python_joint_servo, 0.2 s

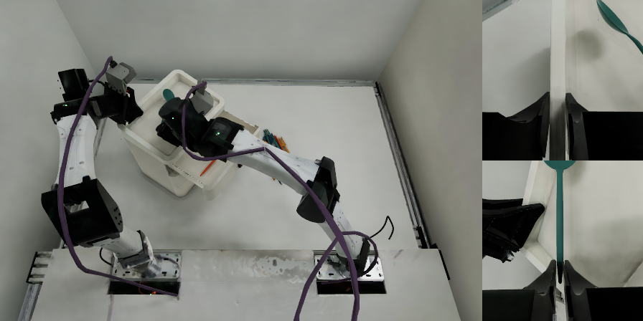R joints 65 127 132 -37 26 73, 304 239 294, 71 50 -49, -3 -68 -74, 5. L joints 19 85 80 -40 43 34, 392 333 266, 71 -48 -52, -55 -83 2, 16. Camera -182 37 964, 50 -1 -87, 0 -100 2
right.servo_j([1.143, 2.213, 2.304, -0.642, 0.448, 1.273])
right.gripper.move(0.005)
left.servo_j([0.333, 1.491, 1.395, -0.700, 0.749, 0.599])
left.gripper.move(0.016)

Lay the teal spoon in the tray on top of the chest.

right.servo_j([1.149, 2.250, 2.302, -0.617, 0.457, 1.283])
right.gripper.move(0.000)
left.gripper.move(0.000)
